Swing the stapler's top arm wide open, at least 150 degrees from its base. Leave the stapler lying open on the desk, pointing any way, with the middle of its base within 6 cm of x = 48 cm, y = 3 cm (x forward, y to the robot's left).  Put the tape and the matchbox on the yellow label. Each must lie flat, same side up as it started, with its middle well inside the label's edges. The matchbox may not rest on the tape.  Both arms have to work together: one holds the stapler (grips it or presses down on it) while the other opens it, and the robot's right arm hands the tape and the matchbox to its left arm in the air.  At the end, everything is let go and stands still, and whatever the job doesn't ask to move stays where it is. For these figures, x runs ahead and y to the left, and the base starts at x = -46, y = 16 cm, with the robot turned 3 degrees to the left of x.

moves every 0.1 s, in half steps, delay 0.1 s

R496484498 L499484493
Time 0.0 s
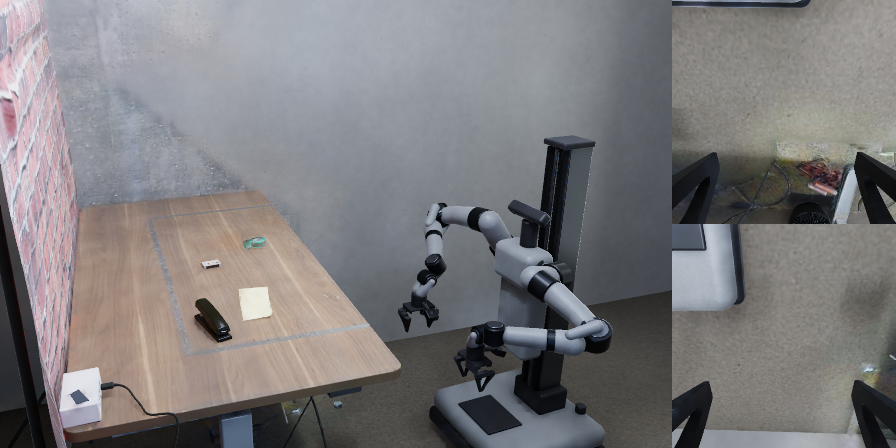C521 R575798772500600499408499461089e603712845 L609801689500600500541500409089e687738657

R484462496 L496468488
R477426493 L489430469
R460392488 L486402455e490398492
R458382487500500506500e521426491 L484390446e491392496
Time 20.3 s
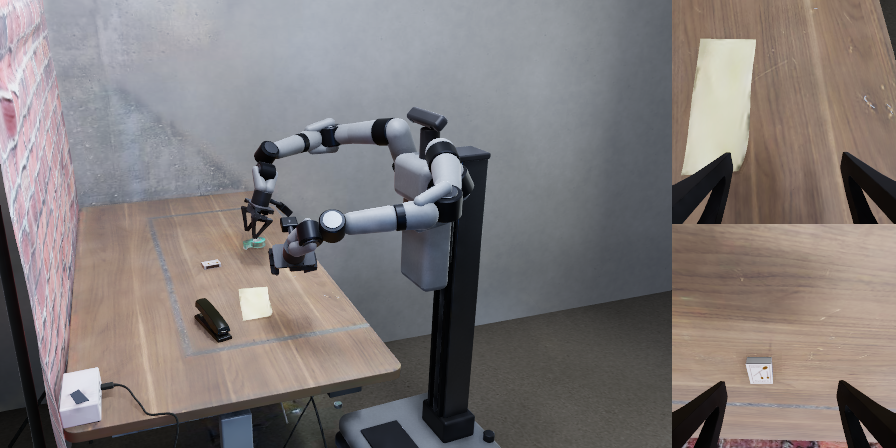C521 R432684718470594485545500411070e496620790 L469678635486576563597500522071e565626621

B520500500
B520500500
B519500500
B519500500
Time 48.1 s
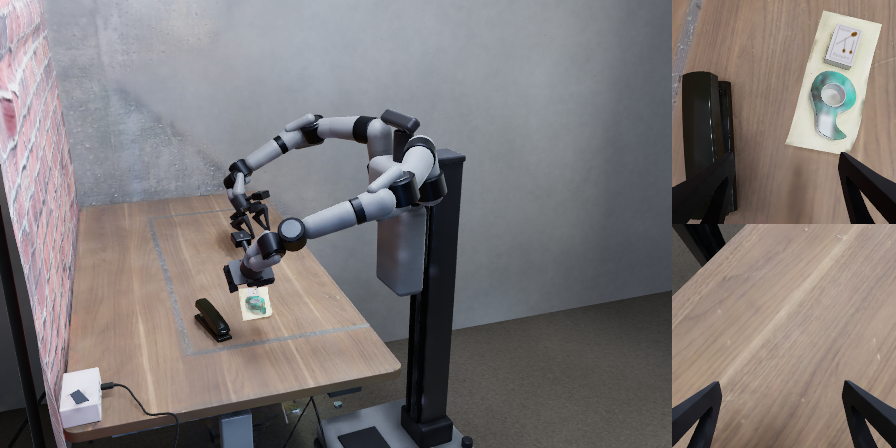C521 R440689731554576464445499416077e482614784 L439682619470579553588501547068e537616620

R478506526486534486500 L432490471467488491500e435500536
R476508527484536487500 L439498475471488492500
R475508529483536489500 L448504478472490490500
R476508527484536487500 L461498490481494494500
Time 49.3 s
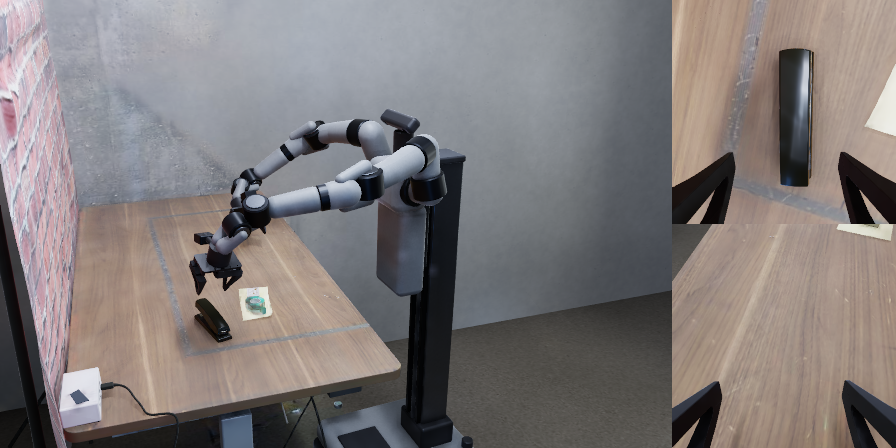C521 R433693740543558431416499446077e484620791 L422680610473593523582510556068e519616632

R498496499
hold
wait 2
L505514498
L513528495
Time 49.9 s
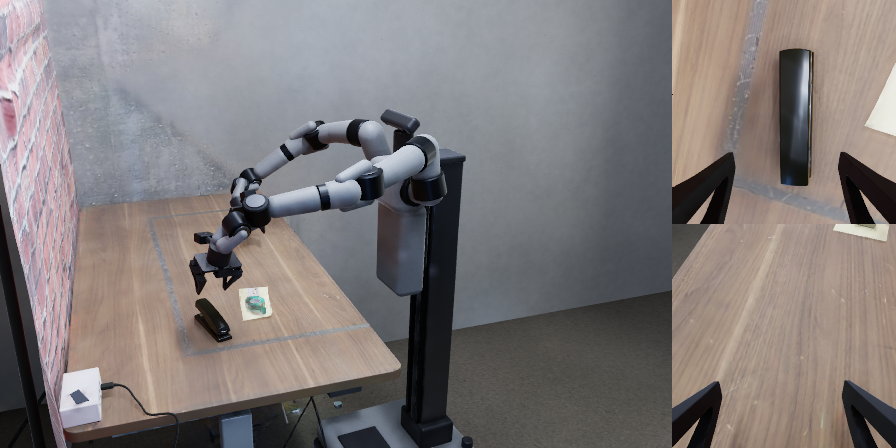C521 R432692740543558431415499447077e484620791 L422680610473593523582510556068e519616632

L513554495499502502500
L510574496
L500586506
L487582516
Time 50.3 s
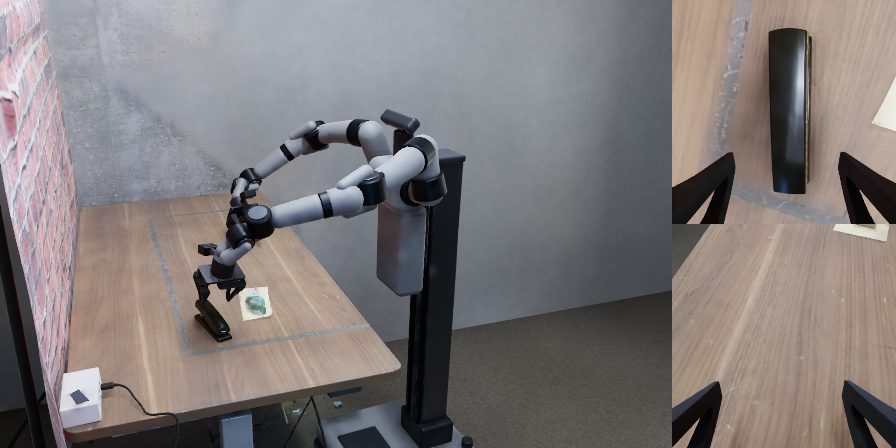C521 R432692740543558431415499447077e484620791 L424689609473594522582511556068e520619630

L478570521
L477560523
L484544517
L489532511
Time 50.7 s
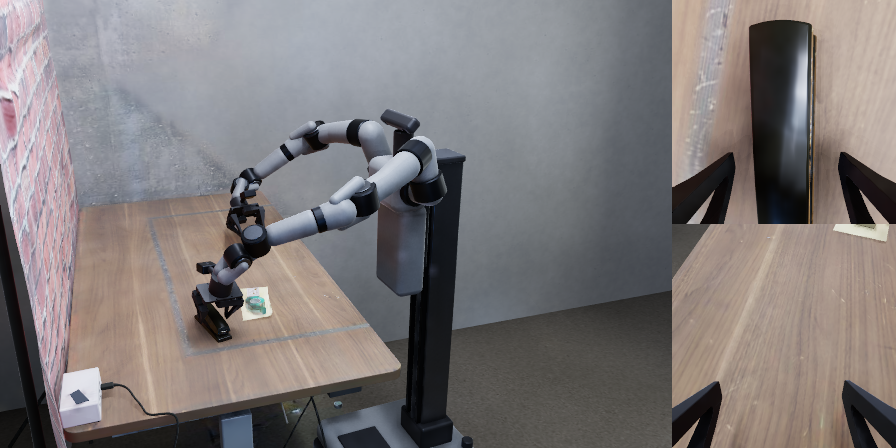C521 R432692740543558431415499447077e484620791 L421702612473594523582510556068e515626632

L491516505
L494510504
L495506502
L497504503
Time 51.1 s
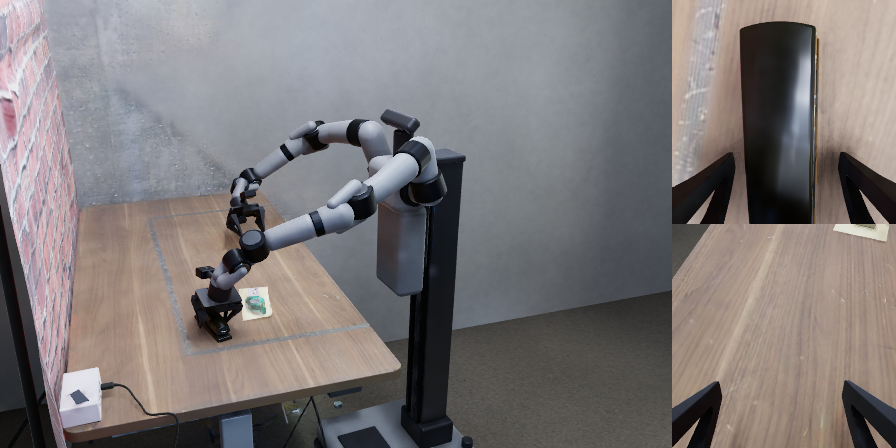C521 R432692740543558431415499447077e484620791 L421705613473594523582510556068e514628633

L497504503
L497504501
L497504501
L497502503
hold
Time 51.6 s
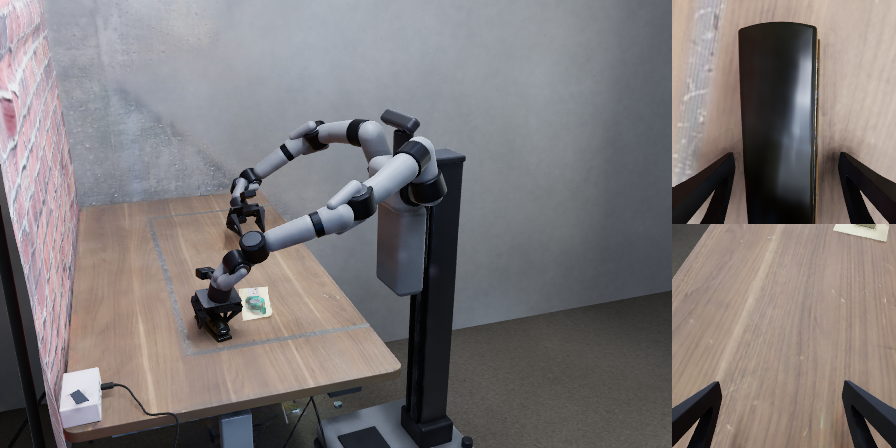C521 R432692740543558431415499447077e484620791 L420705613473593523582510556068e514629633

hold
hold
hold
L498500499500500500461
L497498501500500500461
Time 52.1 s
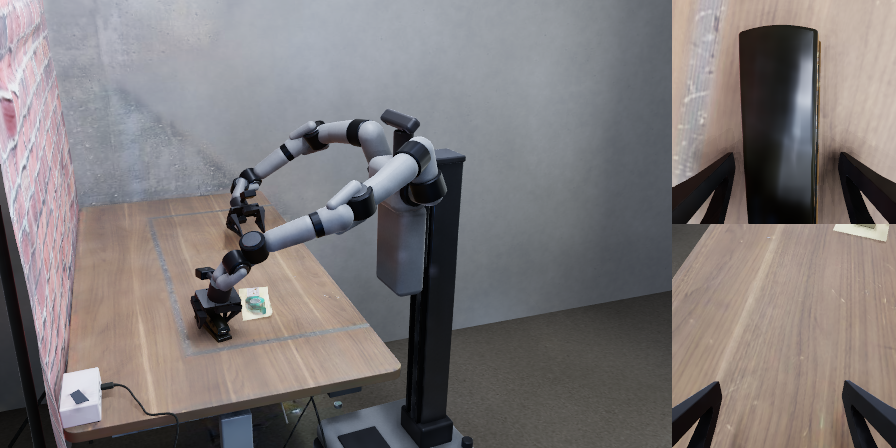C521 R432692740543558431415499447077e484620791 L420705613473593523582511556062e513629634

L499500502501500498473
L499500502501500498492
L499500502500500500492
L501498503500500500492
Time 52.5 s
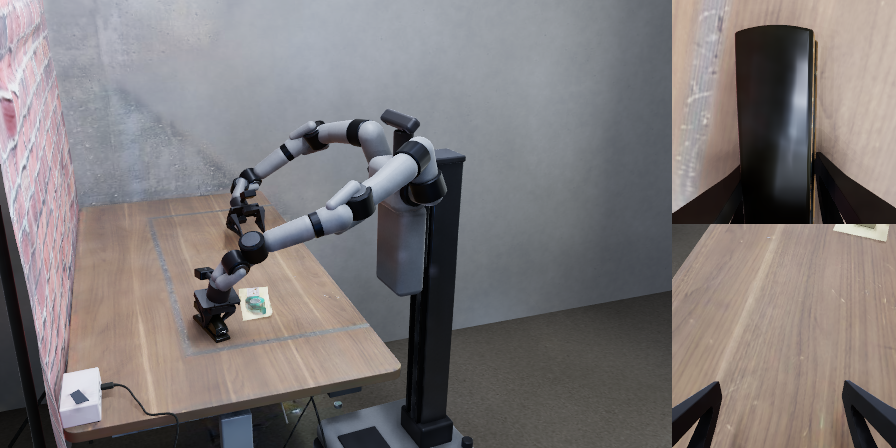C521 R432692740543558431415499447077e484620791 L420705613473593523582511556037e513629634

hold
hold
hold
hold
hold
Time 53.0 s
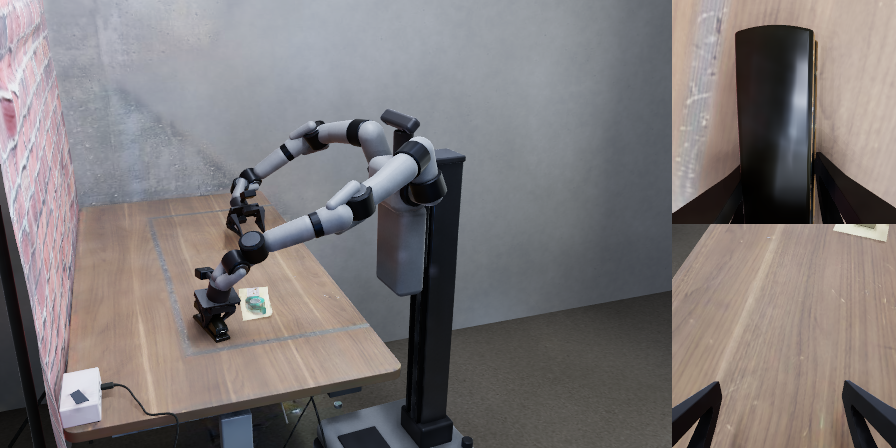C521 R432692740543558431415499447077e484620791 L420705613473593523583511555037e513629634

hold
L500484504
L501470509
R497498501500502500500 L502442522
